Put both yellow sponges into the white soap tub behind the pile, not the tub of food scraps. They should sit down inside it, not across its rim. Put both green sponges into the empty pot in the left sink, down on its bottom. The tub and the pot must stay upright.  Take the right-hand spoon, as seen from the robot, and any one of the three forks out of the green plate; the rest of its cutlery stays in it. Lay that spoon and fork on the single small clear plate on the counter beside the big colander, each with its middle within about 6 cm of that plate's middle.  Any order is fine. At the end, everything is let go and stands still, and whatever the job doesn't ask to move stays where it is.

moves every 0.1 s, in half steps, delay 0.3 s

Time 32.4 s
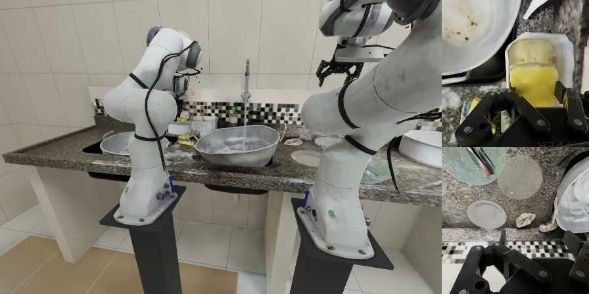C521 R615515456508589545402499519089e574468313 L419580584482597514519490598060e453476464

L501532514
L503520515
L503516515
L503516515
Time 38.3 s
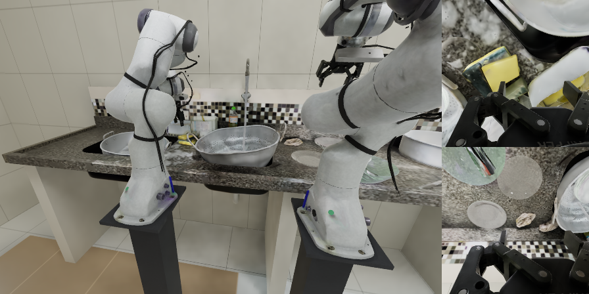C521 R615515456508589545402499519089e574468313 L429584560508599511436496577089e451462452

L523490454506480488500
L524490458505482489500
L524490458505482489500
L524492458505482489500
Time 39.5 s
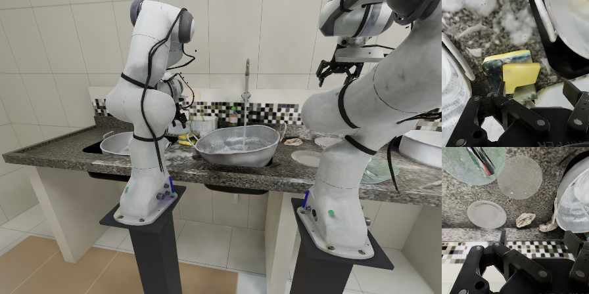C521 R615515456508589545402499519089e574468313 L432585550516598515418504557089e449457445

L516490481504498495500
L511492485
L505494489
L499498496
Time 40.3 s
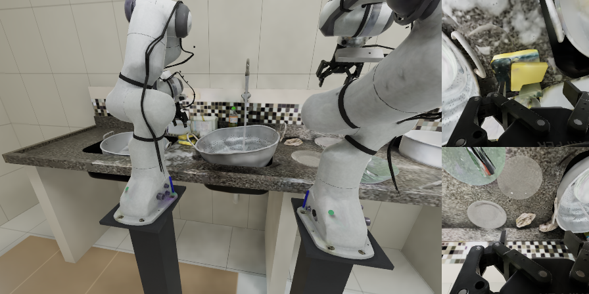C521 R615515456508589545402499519089e574468313 L435583546518597517417506555089e447454441

L495504506
L497504507
L497504507
L497504507
L497504507
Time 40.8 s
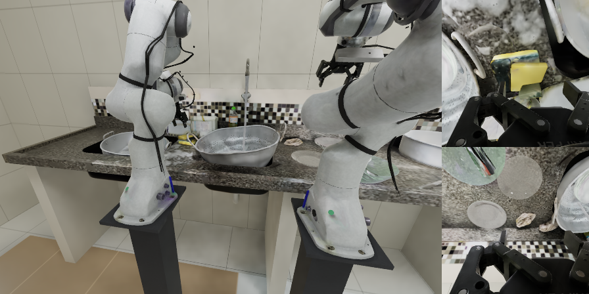C521 R615515456508589545402499519089e574468313 L434583546518597517417506555089e447454441

L497502507
L497504507
L499504506
L498504504
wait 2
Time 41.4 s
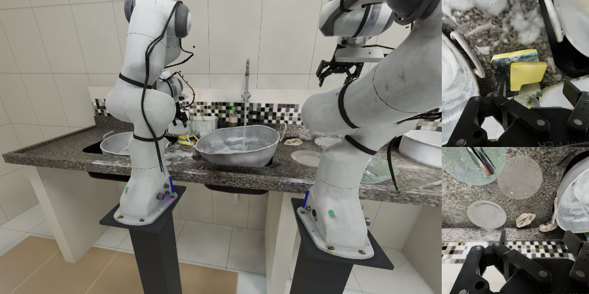C521 R615515456508589545402499519089e574468313 L434583547518597518417505556089e447454441

hold
hold
hold
L509526506500502500500
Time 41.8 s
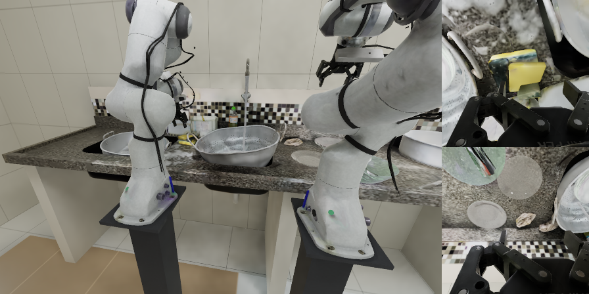C521 R615515456508589545402499519089e574468313 L434584547517597517417505556089e448455442

L518552514500506500500
L520570518
L515580521
L507572520
L504560519
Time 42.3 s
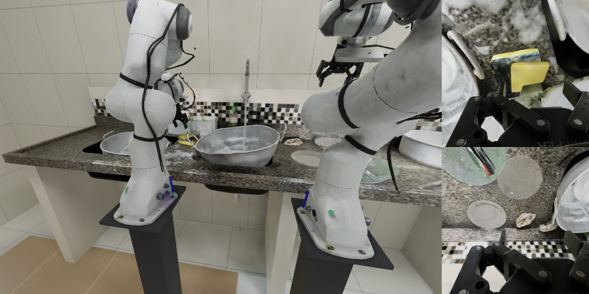C521 R615515456508589545402499519089e574468313 L436587548519597517418506557089e448456444

L502546516
L502534516
L501520512
L500516510
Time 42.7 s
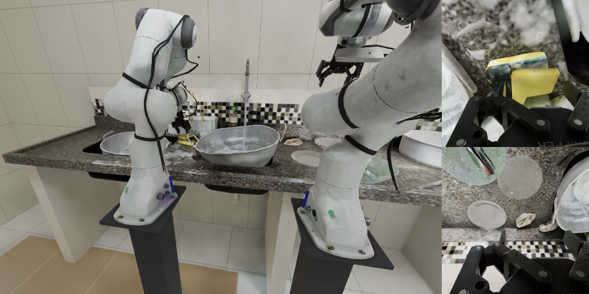C521 R615515456508589545402499519089e574468313 L438598549518597516419506558089e451462451

L501514509
L501516509
L500518507
L500520507
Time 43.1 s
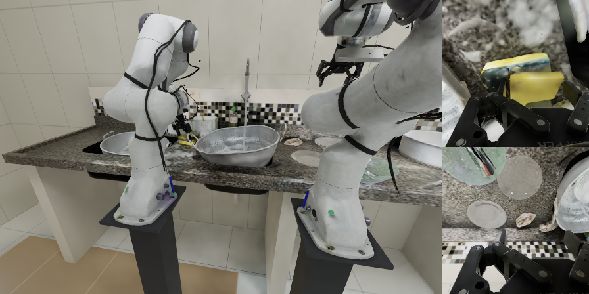C521 R615515456508589545402499519089e574468313 L438602550518597516419506558089e451464454

L500520507
L500518507
L500512507
L500510507
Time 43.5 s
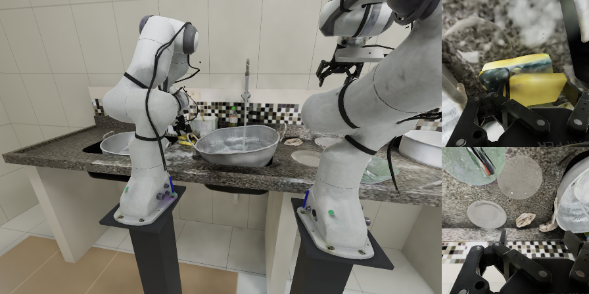C521 R615515456508589545402499519089e574468313 L439604551519597516419506558089e451466455

L501508504
L501508504
L501508504
L500508503
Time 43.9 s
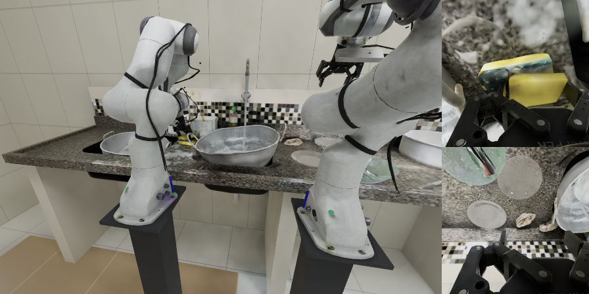C521 R615515456508589545402499519089e574468313 L439605551519597516419506558089e451466456

L500508503
L500508503
L498506501
L498506501501500502479
L498508501501500502479
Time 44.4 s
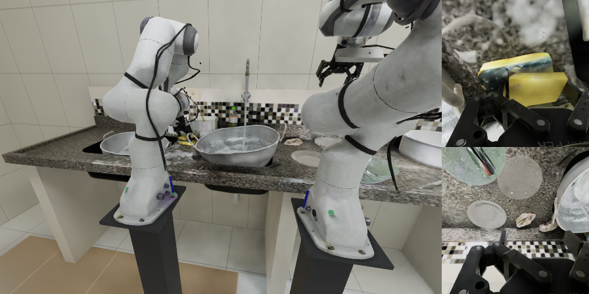C521 R615515456508589545402499519089e574468313 L439605552519597517419506558089e451466456

L498508501501500502480
L492510496500500503493
L494514492
L494514492
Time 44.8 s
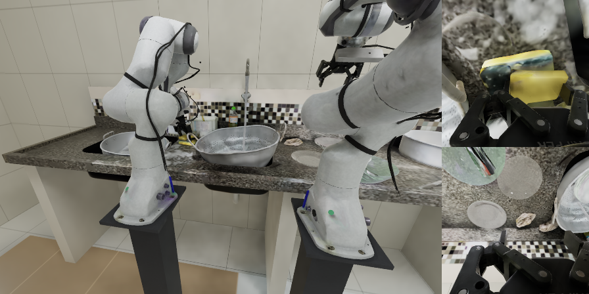C521 R615515456508589545402499519089e574468313 L440604552520597517419506558072e451466456

L494514492
L494514492
L494514492
L494514492
L494514492
L494514492
L494514492
L494514492
L494514492
L494514492
L494514492
L494514492
L494514492
L492488486
L492462481
L491428477
L492396471
L498358467
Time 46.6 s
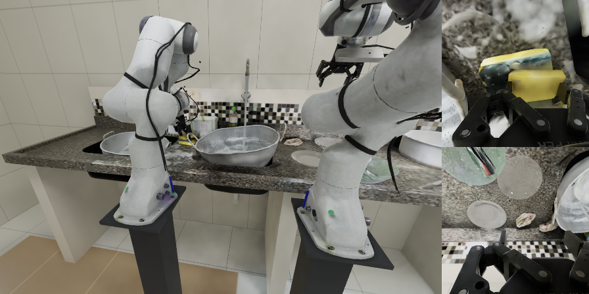C521 R615515456508589545402499519089e574468313 L440603553519596518419506558068e451465455

L502334459
L506370454495498496500
L506416451495496496500
L505462449494496499500
